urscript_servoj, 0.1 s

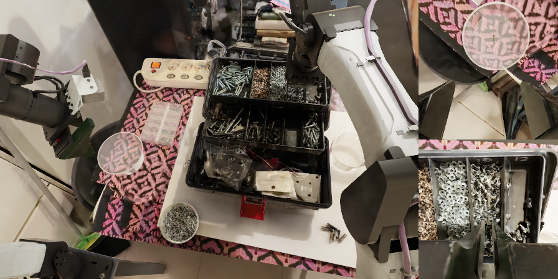R joints 19 130 128 -58 11 16, 507 -158 151, 53 -1 -85, 0 -100 1, 10. L joints 6 82 75 -69 20 51, 274 305 174, 27 -32 -91, -75 -66 1, 86. Camera 80 -86 646, 43 19 -88, 21 -97 -11
servoj([0.3320, 2.2624, 2.2295, -1.0085, 0.1835, 0.2784]) # right
rq_move(226) # right
servoj([0.0984, 1.4229, 1.3064, -1.1967, 0.3574, 0.8986]) # left
rq_move(2) # left

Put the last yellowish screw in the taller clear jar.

servoj([0.3321, 2.2549, 2.2276, -1.0022, 0.1845, 0.2780]) # right
rq_move(228) # right
rq_move(1) # left
